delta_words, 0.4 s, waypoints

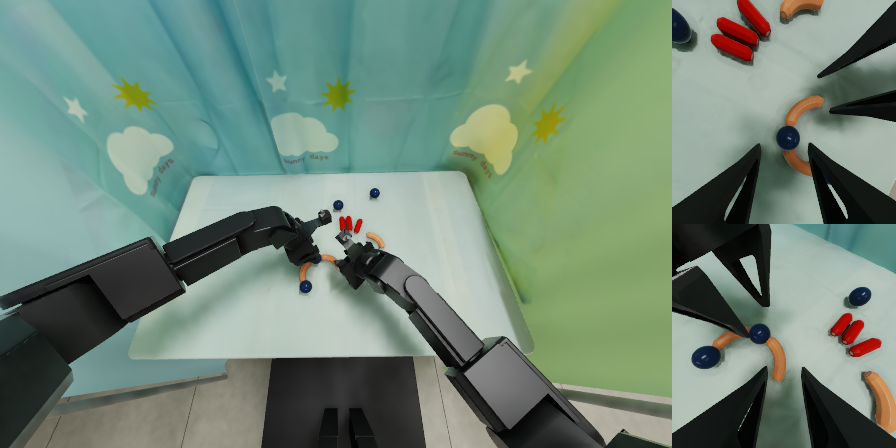R 16 575 226, -52 70 48, 68 0 73, 37. L -68 571 247, 37 93 6, 44 -11 -89, 52. Base. Camera 629, 0 87 50, 100 0 0

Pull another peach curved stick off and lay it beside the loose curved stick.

R left 17 down 29 away 3 tipaway 0 open 2 L right 15 down 25 near 3 ccw 1 tipright 1 open 2 B500500500
